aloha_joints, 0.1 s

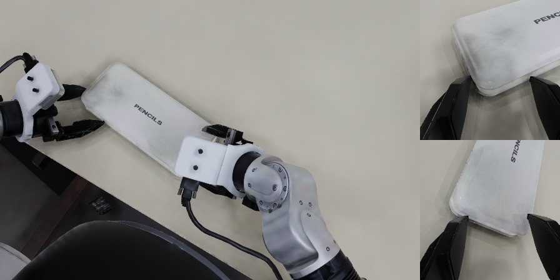R joints -52 -15 50 -1 -11 32 47, 262 114 42, 13 73 -67, 89 22 41, 52. L joints 7 43 28 11 -19 8 -60, 238 301 20, 72 -45 -52, -52 -85 1, 52. Camera 72 -17 669, 31 19 -93, 53 -85 0
[0.128, 0.749, 0.494, 0.195, -0.324, 0.137, -1.054, 0.64, -0.910, -0.262, 0.873, -0.018, -0.186, 0.557, 0.822, 0.64]

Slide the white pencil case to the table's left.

[0.135, 0.775, 0.550, 0.313, -0.350, 0.057, -1.137, 0.63, -0.972, -0.165, 0.901, 0.105, -0.178, 0.475, 0.818, 0.63]
